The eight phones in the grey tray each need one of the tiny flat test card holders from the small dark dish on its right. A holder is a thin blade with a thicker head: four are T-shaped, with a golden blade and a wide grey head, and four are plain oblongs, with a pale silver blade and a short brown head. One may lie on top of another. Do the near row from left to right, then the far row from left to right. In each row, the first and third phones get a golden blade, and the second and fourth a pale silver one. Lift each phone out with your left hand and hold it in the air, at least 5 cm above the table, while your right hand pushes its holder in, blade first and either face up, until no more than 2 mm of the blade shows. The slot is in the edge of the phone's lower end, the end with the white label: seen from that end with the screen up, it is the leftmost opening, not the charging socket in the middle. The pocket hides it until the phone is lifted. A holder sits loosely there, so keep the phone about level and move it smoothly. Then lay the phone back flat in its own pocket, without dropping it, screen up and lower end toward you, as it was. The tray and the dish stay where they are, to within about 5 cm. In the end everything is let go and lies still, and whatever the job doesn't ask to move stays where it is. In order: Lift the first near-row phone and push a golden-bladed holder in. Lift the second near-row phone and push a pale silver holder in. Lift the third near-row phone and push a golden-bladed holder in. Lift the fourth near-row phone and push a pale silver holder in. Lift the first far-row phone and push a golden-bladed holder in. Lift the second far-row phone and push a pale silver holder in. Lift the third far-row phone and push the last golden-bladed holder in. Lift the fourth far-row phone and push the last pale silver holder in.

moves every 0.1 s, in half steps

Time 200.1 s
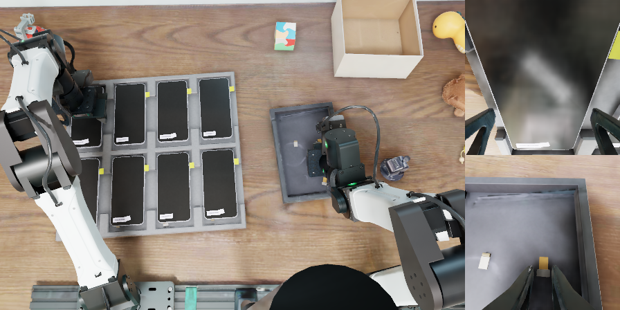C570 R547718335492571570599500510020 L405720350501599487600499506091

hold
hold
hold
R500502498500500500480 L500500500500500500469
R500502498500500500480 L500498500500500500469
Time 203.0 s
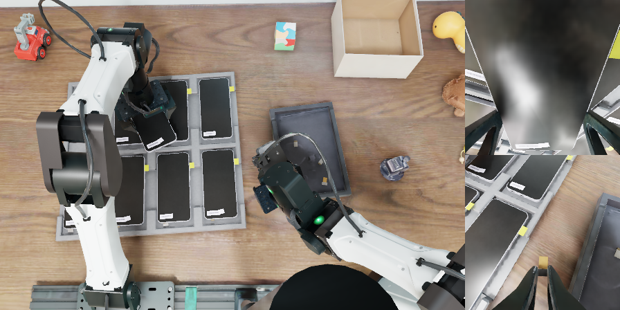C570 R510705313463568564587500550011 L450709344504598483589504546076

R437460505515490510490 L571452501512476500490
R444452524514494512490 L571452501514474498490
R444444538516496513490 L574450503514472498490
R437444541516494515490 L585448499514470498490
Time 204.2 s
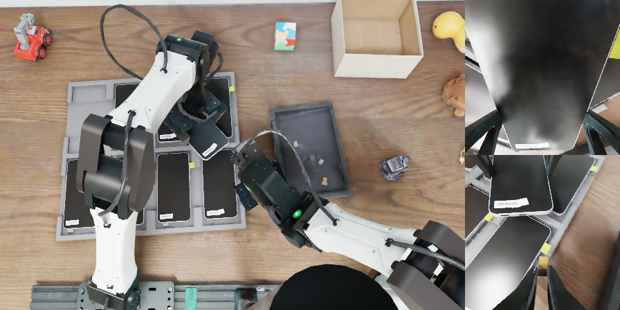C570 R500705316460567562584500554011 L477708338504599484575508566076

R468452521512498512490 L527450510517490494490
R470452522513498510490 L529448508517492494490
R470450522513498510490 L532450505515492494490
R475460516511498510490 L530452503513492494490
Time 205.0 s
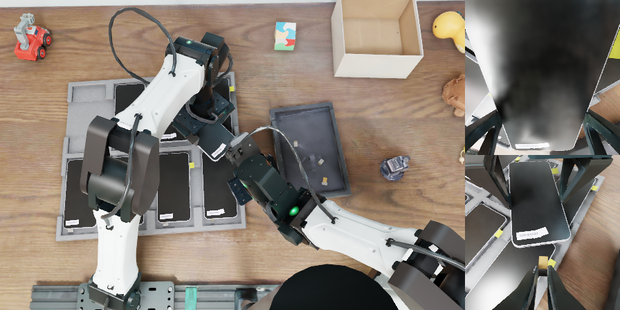C570 R497700318456562565583501555011 L481707337505599485571507570076

R500492502 L511454508513498494490
R500494502 L511454508513498494490
R500494502 L511454508513498496490
R500494502 L511460508511500496490
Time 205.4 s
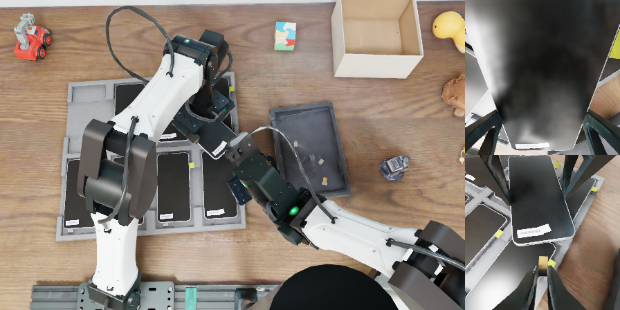C570 R497700318456562565583501555011 L482704338506599489570504571076

R500494502 L507474505509500497490
R500496500 L503488507
L501494504
L501498504
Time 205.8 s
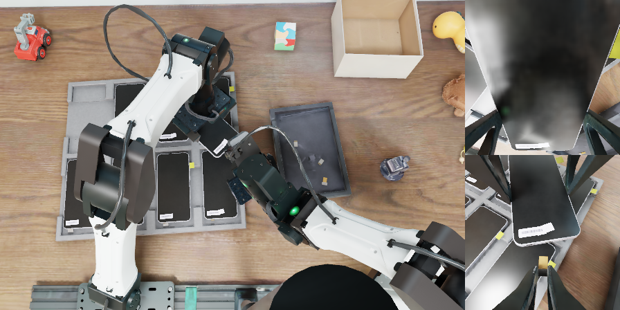C570 R496699318456562565583501555011 L482702338507599491570502571076

L501498504
L501498504
L501498504
L501498504
L501498504
L501498504
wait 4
L505500497
L511500496500502500490
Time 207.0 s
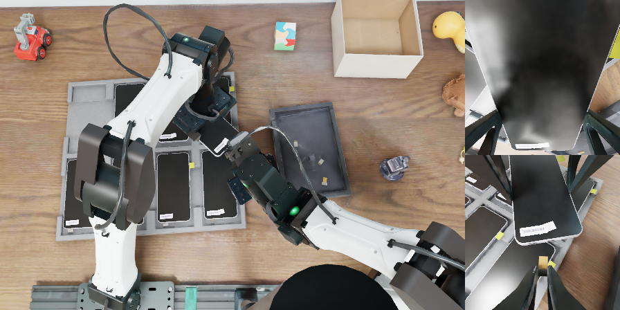C570 R496699318456562565583501555011 L483702338507599491570501571076

L515500492
L517500493500504500490
L513500494
L509500493
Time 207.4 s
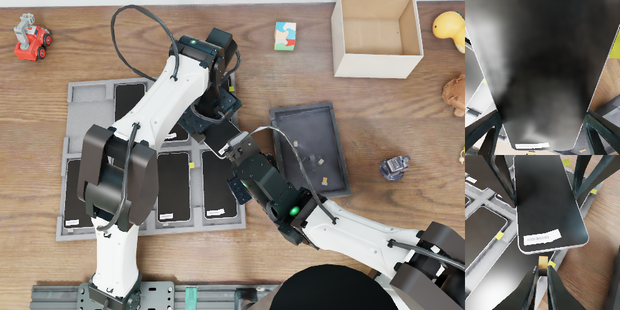C570 R496699318456562565583501555011 L486701337507599491572501569076

L509500493
L509500493498502500490
L507500493
L505500497
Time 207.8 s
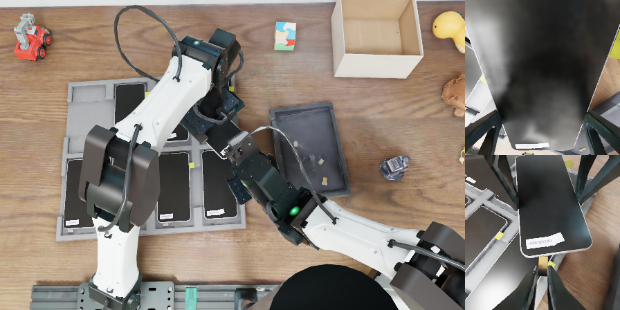C570 R496699319456562565583501555011 L487701337507599492573501569076

L503502496
L503502496
L501504496
L499504496
L501504496
L501504496
L500504498
L500504498
L500504498
L500504498
L498504498
L500504498
L496504499498492502490
L494504501498482502490
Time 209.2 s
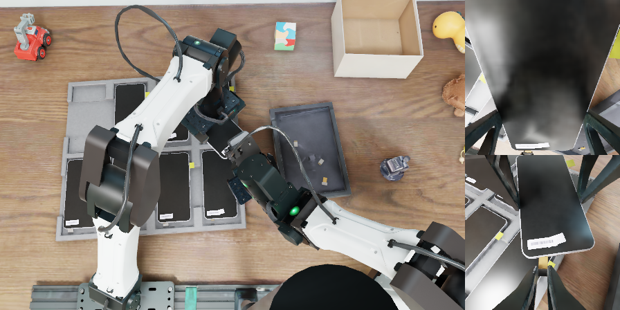C570 R497699319456562566584501555011 L487701337507599492572500569076

L491504503497472504490
L488504502495466503490
L485506504495462503490
L485506506495460503490
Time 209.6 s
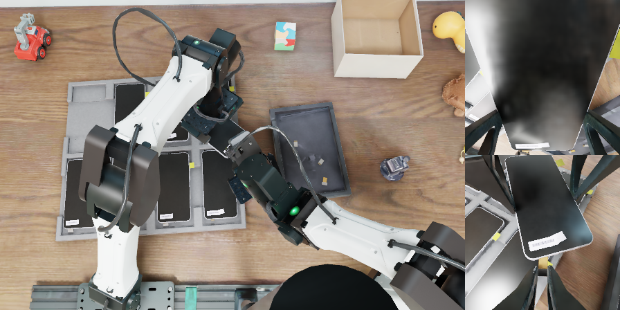C570 R497699319458561567584500554011 L487701337507599492563502578076

R496502497 L491506503497470504490
R495502495 L498506502498480502490
R495502495 L500506500500494500490
R495502495 L504506501500504498490
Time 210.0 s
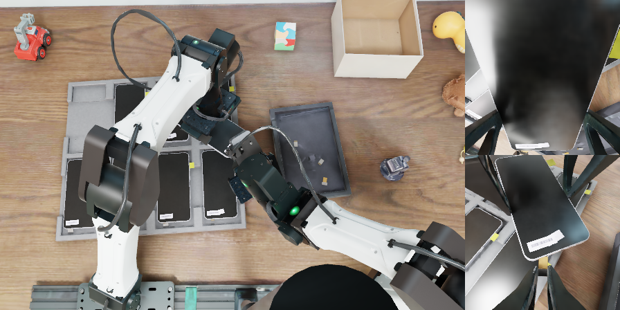C570 R498699319458561567585499553011 L486701336506599491557504582076

R493502495 L504506501
R495502495 L504506501
R495502495 L504506501
R497502495 L504506501
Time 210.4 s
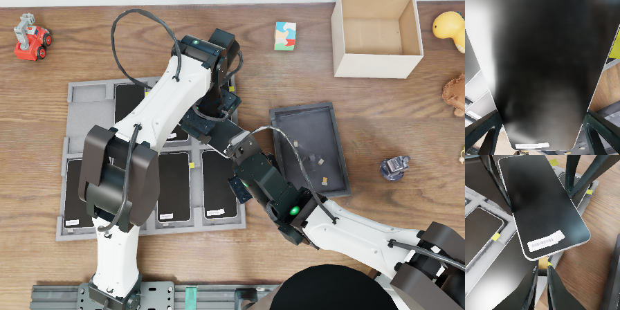C570 R497699319458561567584500554011 L486701336506599491559504581076

R497502495 L504506501
R496502497 L504506501
R496502497 L504506501
R496502497 L504504501
R496502497 L502504498
R496502497 L502504498
R496502497 L502504498
R496500497 L502504498
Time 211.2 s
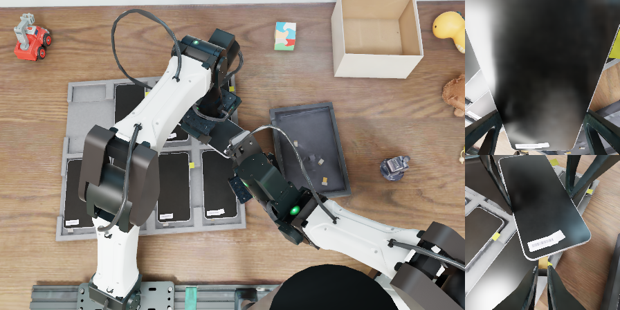C570 R497699319457562566584500554011 L486701336506599491559504581076

R496500497
R496500497
R496500497
R496500497
R500500502497484504490
R501500504495470505490 L500500502
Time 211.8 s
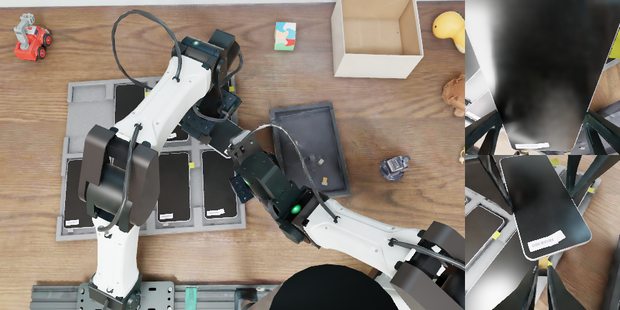C570 R498700320455562564583502556011 L486702337507599491559503581076

R500500502497462504490
R496498499502458500490 L498498498
R496498499503458496490 L498498498
R493496503501458494490 L498496498
